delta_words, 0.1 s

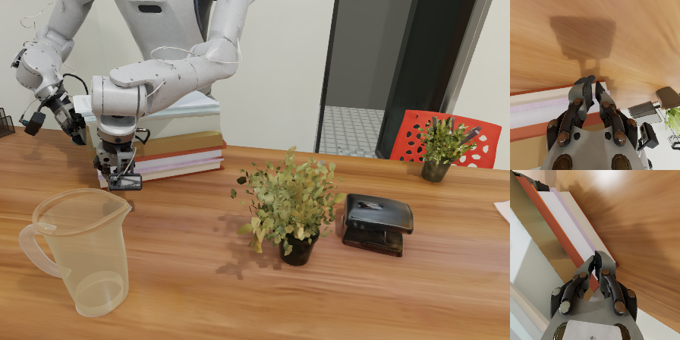R -471 431 874, 58 74 -32, -68 67 31, 0. L -340 455 707, -26 95 16, -89 -18 -41, 0. Camera 498, 2 50 87, 100 -4 0

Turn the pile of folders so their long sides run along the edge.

R right 5 down 2 away 11 tipaway 1 tipright 1 L left 13 up 6 away 11 tipaway 1 cw 1 tipleft 1
